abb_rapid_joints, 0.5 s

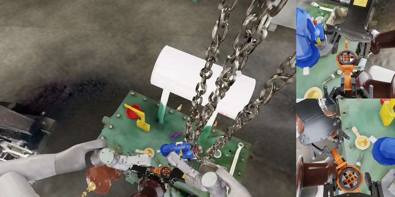R joints 86 41 -112 -102 70 21 18, 377 11 114, 7 68 -73, 99 -16 -6, 60. L joints -41 69 67 -120 -50 26 -20, 350 80 114, 28 -72 -63, -93 -35 -2, 14. Camera 149 0 1107, 47 22 -86, 43 -90 0
T_ROB_R: MoveAbsJ [85.7,41.1,-111.9,-102.4,70.2,21.1,18.1], vmax, fine, tool0;
T_ROB_R: g_MoveTo 60.4;
T_ROB_L: MoveAbsJ [-40.9,68.6,66.9,-120.2,-49.7,25.9,-20.5], vmax, fine, tool0;
T_ROB_L: g_MoveTo 13.8;

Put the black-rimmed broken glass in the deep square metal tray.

T_ROB_R: MoveAbsJ [85.6,41.0,-112.0,-102.4,70.2,21.0,18.1], vmax, fine, tool0;
T_ROB_R: g_MoveTo 0.0;
T_ROB_L: MoveAbsJ [-40.9,68.6,66.9,-120.2,-49.7,25.9,-20.3], vmax, fine, tool0;
T_ROB_L: g_MoveTo 0.0;
